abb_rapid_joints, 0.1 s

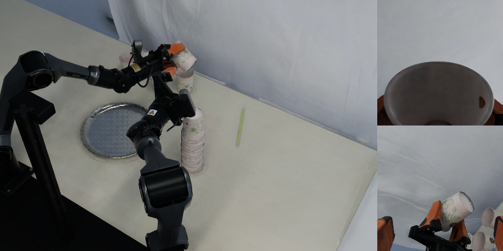R joints 41 72 -41 65 -45 13, 341 -113 323, 98 17 -7, 0 -39 -92, 91. L joints -33 119 -78 -14 -38 -55, 523 10 259, 92 -39 4, -18 -33 93, 67. Camera -496 -666 1215, 59 36 -72, 53 -85 0
T_ROB_R: MoveAbsJ [41.4,71.9,-40.7,65.2,-44.6,12.9], vmax, fine, tool0;
T_ROB_R: g_MoveTo 91.2;
T_ROB_L: MoveAbsJ [-32.8,118.9,-77.6,-13.6,-38.3,-55.4], vmax, fine, tool0;
T_ROB_L: g_MoveTo 67.2;

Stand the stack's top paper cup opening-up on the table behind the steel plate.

T_ROB_R: MoveAbsJ [40.9,65.9,-34.9,64.6,-43.7,6.9], vmax, fine, tool0;
T_ROB_R: g_MoveTo 91.7;
T_ROB_L: MoveAbsJ [-32.4,122.6,-81.1,-12.4,-36.6,-49.9], vmax, fine, tool0;
T_ROB_L: g_MoveTo 61.2;
